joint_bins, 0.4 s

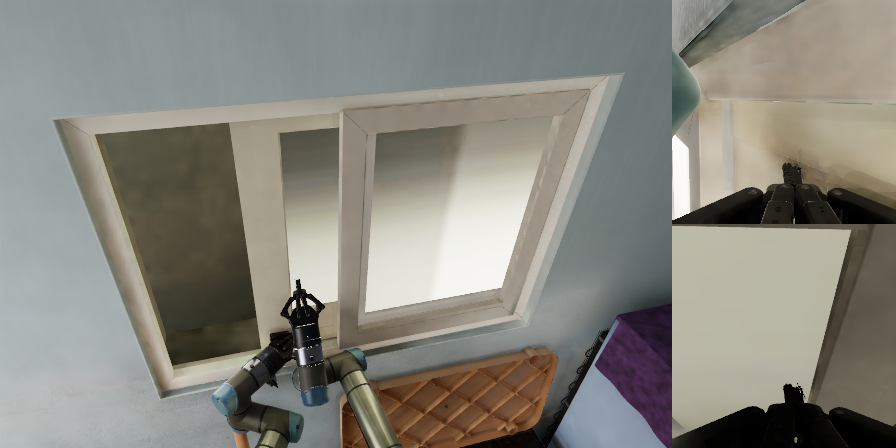R joints 99 -46 41 -218 -97 -5, 786 -94 886, 74 0 68, 0 100 0, 1. L joints 60 -53 60 -187 -113 1, 788 -95 684, 61 -79 0, 79 61 0, 0. Camera -128 26 1750, 79 -20 -58, -24 -97 0

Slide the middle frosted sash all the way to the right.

132 131 124 129 125 126 0 131 126 132 126 125 128 0
